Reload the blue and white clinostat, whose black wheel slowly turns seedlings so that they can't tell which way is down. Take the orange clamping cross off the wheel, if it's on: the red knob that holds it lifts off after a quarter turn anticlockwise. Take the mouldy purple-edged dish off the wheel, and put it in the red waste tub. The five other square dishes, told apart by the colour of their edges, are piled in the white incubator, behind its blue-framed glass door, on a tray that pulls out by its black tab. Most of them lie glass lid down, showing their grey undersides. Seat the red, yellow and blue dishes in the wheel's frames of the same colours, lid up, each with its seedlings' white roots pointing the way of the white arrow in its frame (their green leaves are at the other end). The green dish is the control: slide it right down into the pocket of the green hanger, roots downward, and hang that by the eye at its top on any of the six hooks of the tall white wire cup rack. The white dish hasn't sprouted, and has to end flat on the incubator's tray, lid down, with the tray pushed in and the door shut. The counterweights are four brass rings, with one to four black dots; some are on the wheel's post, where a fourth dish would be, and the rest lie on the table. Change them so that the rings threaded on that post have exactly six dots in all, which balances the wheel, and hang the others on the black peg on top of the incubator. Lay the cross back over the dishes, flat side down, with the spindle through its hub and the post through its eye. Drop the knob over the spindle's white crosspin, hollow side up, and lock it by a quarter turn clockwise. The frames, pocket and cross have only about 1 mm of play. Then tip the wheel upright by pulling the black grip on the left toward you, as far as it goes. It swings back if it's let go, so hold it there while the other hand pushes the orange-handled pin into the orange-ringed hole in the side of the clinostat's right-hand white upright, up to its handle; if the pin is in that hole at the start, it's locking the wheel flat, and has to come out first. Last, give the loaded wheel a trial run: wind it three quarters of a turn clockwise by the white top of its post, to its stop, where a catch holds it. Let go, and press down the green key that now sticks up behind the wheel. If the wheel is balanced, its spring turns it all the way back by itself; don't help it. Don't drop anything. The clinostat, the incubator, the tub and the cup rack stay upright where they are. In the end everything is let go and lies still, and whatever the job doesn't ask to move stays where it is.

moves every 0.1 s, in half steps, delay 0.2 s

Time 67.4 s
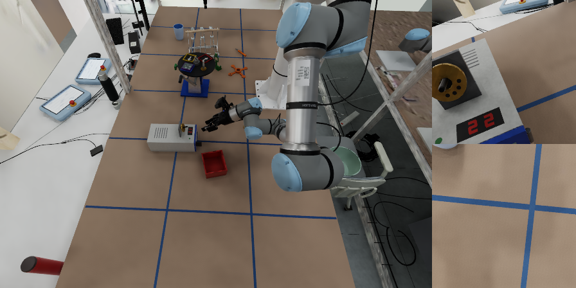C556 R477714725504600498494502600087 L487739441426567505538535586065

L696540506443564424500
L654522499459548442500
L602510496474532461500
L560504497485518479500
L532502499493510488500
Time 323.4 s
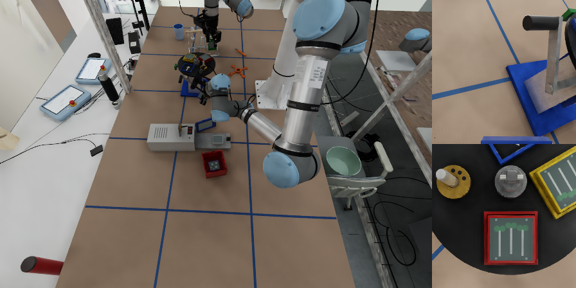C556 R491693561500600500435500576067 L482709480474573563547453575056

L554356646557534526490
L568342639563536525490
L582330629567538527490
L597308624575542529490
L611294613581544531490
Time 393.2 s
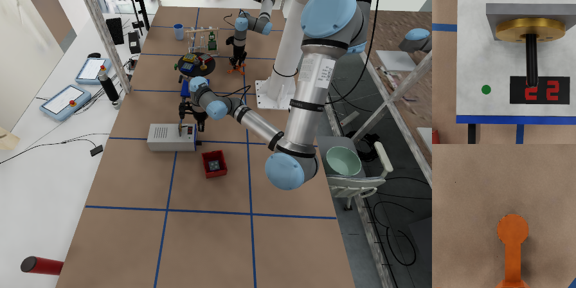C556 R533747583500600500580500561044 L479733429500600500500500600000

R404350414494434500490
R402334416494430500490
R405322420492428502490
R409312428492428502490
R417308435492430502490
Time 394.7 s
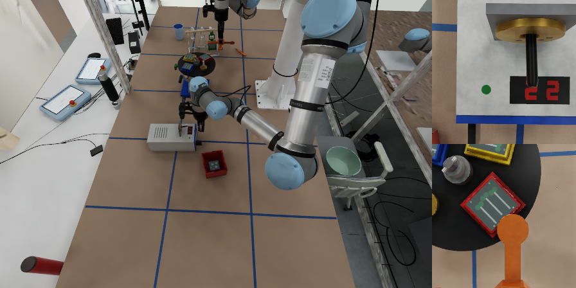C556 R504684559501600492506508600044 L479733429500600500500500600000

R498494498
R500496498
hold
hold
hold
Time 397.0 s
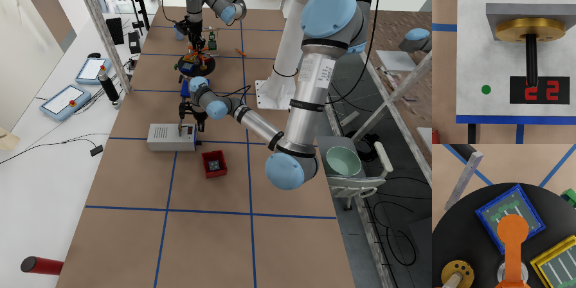C556 R469691542500600500436500577044 L479733429500600500500500600000

R496502498
hold
hold
hold
hold
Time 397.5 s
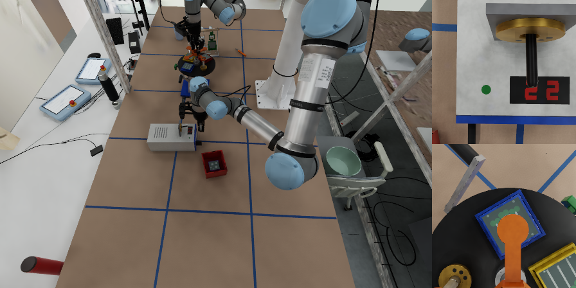C556 R468692542500600500435500576044 L479733429500600500500500600000

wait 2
R502502500
R502506500
R502510500
R502514500
R502514500
R502512502
R502512502
R502514502
R502516502
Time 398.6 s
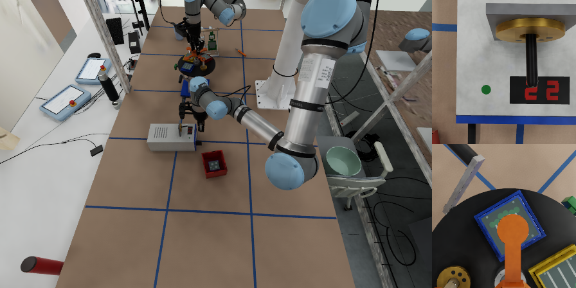C556 R468693542500600500435500576044 L479733429500600500500500600000

R502518500
R502518500
R502518500
R502516502
R500514502
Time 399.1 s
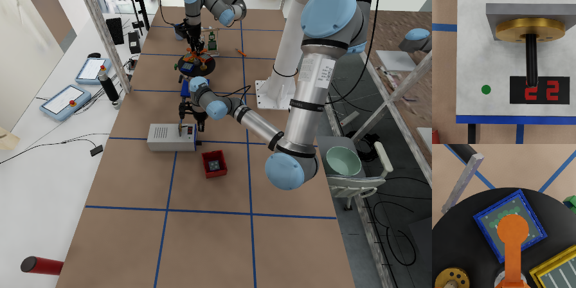C556 R468694542500600500435500576044 L479733429500600500500500600000

R500514502
R500514502
R502514502
R502514500
R502514500
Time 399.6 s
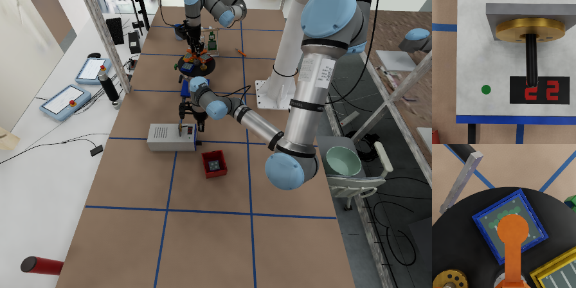C556 R468696542500600500435500576044 L479733429500600500500500600000

R502514500
R502512502
R502512502
R502512502
R502512502
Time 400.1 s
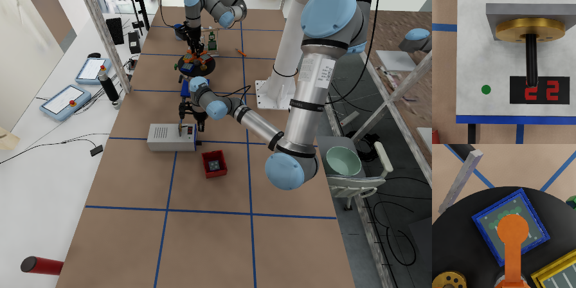C556 R468697542500600500435500576044 L479733429500600500500500600000

R502512502
R502512502
R502512502
R502510500
R502508500
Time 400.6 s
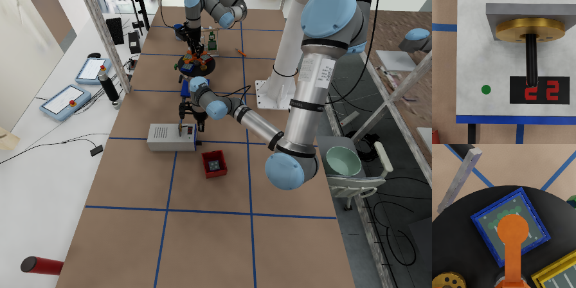C556 R468698542500600500435500576044 L479733429500600500500500600000

R502508500
R502506502
R502506502
R502504502
hold
hold
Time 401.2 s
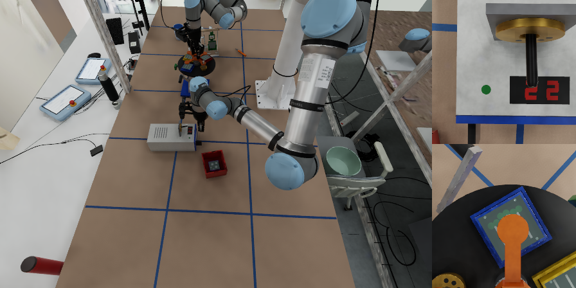C556 R468699542500600500435500576044 L479733429500600500500500600000

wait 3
R498504500
R498508500
R498512500
R500516500
R500518500
R500518500
R500520500
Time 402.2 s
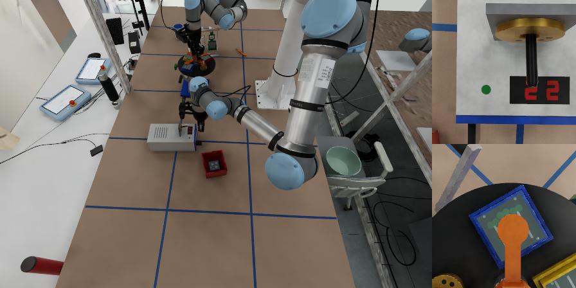C556 R468701542500600500435500576044 L479733429500600500500500600000

R500520500
R500516500
R500510500
R500506500
hold
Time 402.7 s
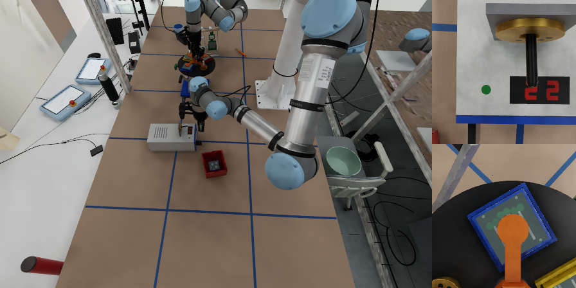C556 R468704542500600500435500576044 L479733429500600500500500600000

R498502500500500500514
R498502500500500500514
R498502500500500500514
R500500500500500500514
R500500500500500500511
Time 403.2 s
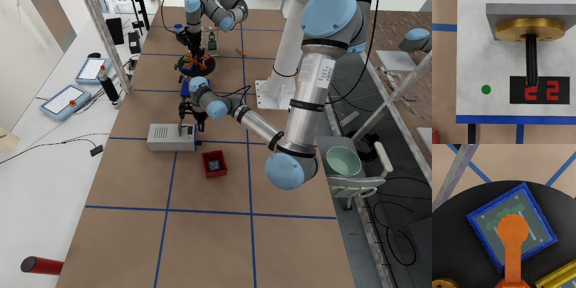C556 R468704542500600500435500576046 L479733429500600500500500600000

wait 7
R500488500
R500476500
R500468500
R498456498
R496450498
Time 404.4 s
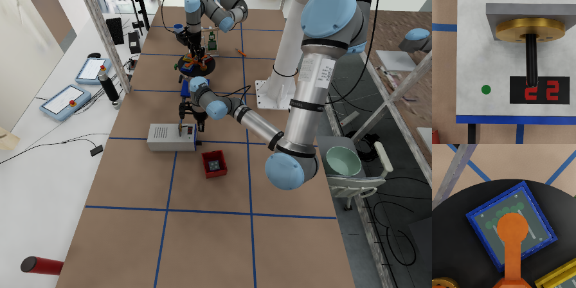C556 R468703542500600501435500576058 L479733429500600500500500600000

R498452498
R498450498498500500460
R498448498498500500460
R498458498498500500460
R496468498
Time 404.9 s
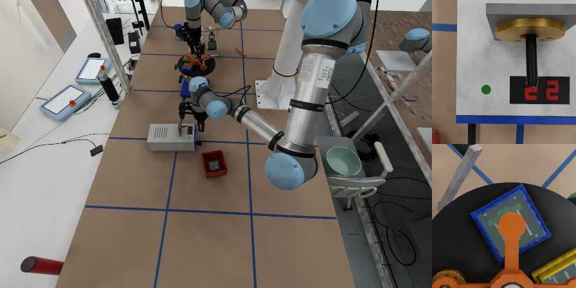C556 R468697542501600501435500576058 L479733429500600500500500600000

R496480498500500502460
R496486498500500502472
R498490498500500502482
R498492498500500502482
R498494498498500500495
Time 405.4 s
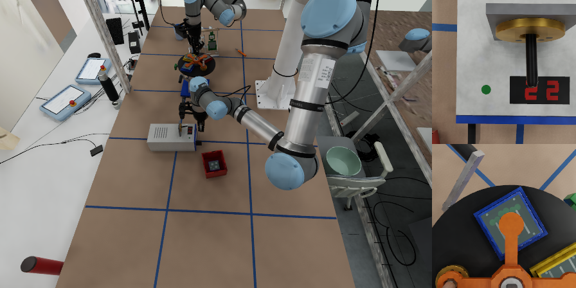C556 R468694542500600500435500576005 L479733429500600500500500600000

R498496498
hold
hold
hold
hold
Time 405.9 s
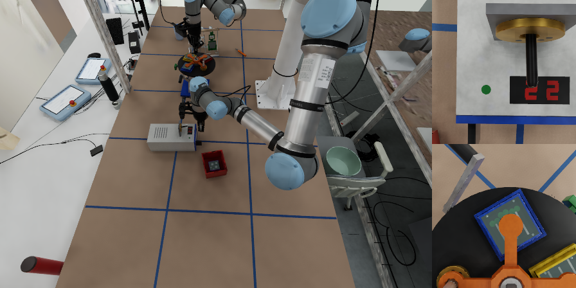C556 R468693542500600500435500576000 L479733429500600500500500600000

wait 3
R500504502 L504502508
L515510527498496500500
L532524557498492500500
L554538592496486500500
L580550629494480500500
L607560660494474500500
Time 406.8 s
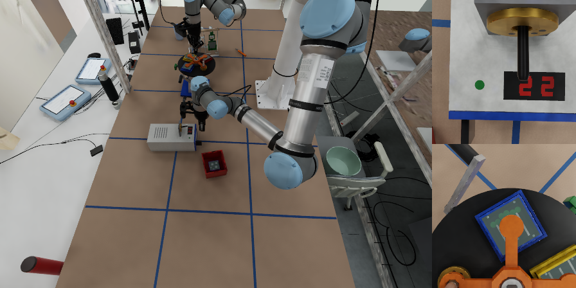C556 R468693542500600500435501576000 L482734433500600499497501600000

L634566684494470500500
L661566701496466502500
L631550659498474502500
L647544662500472502500
L661538663502470502500
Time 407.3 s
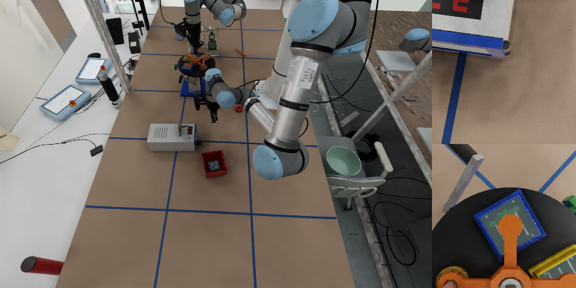C556 R468693542500600500435500576000 L500744458500600496483504598000

L683534672502468502500
L650524636502474502500
L656516634504474502500
L655510624506474502500
L655504618506474500500
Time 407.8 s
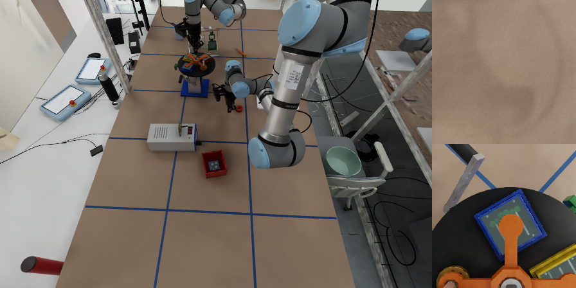C556 R468693542500600500435501576000 L523749481500600496469503595000

L643500604506476500500
L611498579506482500500
L574496553504488500500
L543496530502492500500
L523498517
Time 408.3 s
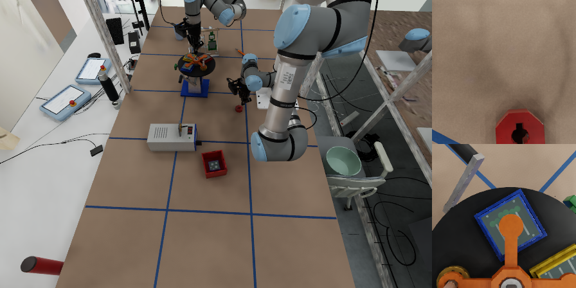C556 R468693542500600500435501576000 L543750496500600499458501591000

L510498508
L504498504
hold
hold
hold
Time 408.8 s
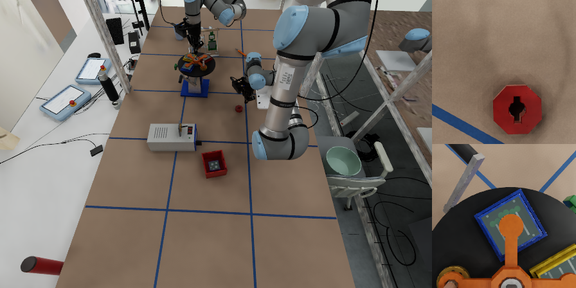C556 R468693542500600500435501576000 L546750498500600499456501590000

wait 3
L496502498500500500540
L492504496500500500540
L488506495500498500540
L482508493500498500540
L480510491500496500540
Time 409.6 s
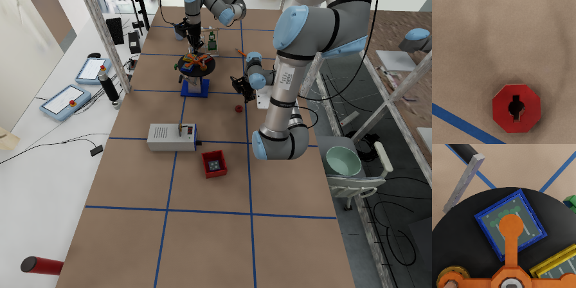C556 R468693542500600500435501576000 L546750498500600500456500590016

L480512489500496500535
L473514487500496500525
L469518483500496500525
L463518482500496500511
L461520480
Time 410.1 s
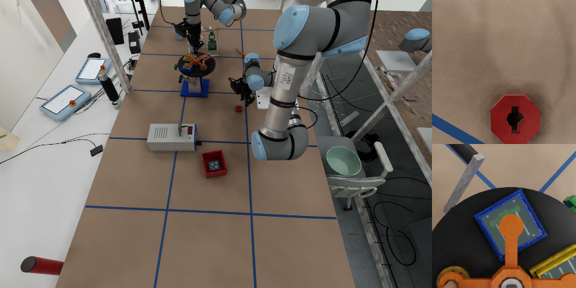C556 R468693542500600500435501576000 L543751497500600500454500589065

L459520480
L459520480
L467518483
L475522487
L486526491
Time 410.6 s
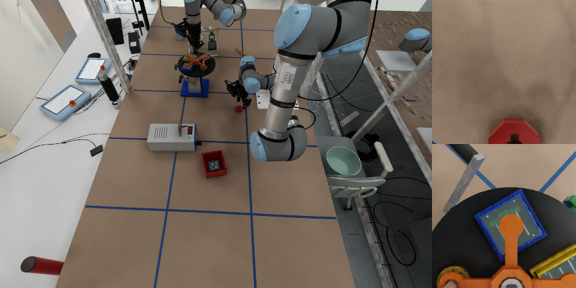C556 R468693542500600500435501576000 L537754494500600500453500589066

L492528492
L494528494
L496528496
L496526496
L498524496
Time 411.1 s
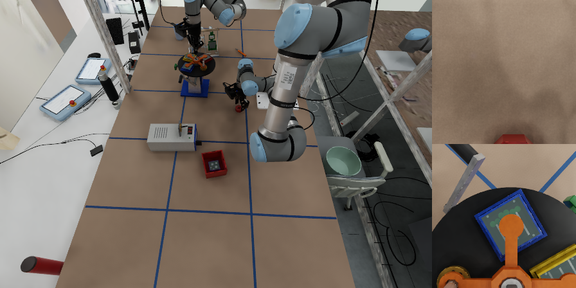C556 R468693542500600500435501576000 L536757494500600500453500588066

L498520498
L500514498
L500510498
L500506498
L500504498
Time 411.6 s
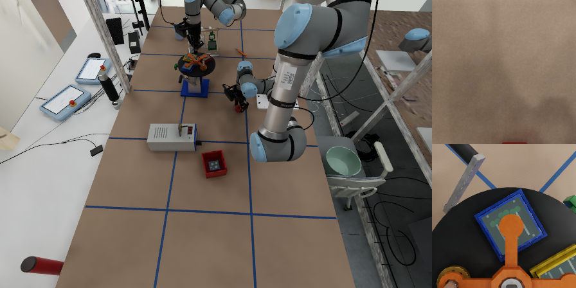C556 R468693542500600500435501576000 L535760493500600500453500588066

L500504498500498500460
L500504498500498500460
L500502498500498500460
hold
L500500500498500500460
